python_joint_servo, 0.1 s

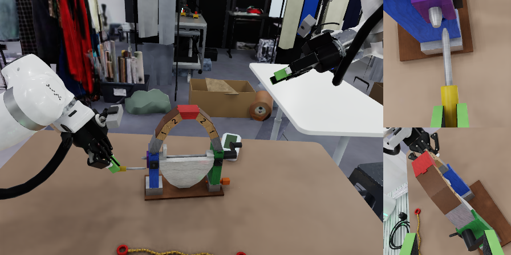R joints -2 13 -7 -90 63 83 -72, 603 -237 360, -10 89 -44, 85 -16 -51, 60. L joints -42 -8 27 -138 -37 140 99, 494 202 114, 11 -49 -86, -99 -11 -7, 14. Camera -115 16 593, 87 -3 -49, -1 -100 6
right.servo_j([-0.029, 0.229, -0.119, -1.565, 1.101, 1.449, -1.261])
right.gripper.move(0.060)
left.servo_j([-0.727, -0.138, 0.473, -2.413, -0.651, 2.443, 1.732])
left.gripper.move(0.014)

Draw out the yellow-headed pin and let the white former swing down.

left.gripper.move(0.000)
